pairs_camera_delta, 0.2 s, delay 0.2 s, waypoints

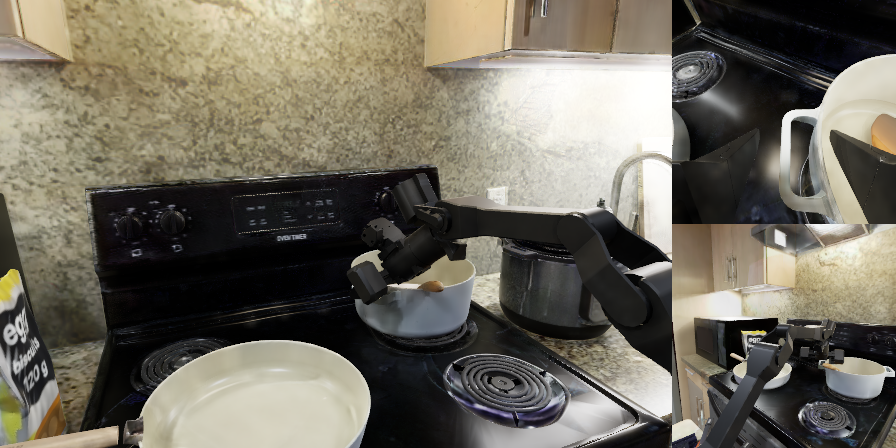R 56 115 773, -56 52 64, 65 -20 74, 65. Camera 417, -2 -97 -26

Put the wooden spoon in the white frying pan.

position x=+5 y=-15 z=-11 rotation rx=+0.7 ry=-0.2 rz=+0.8 grip=-1
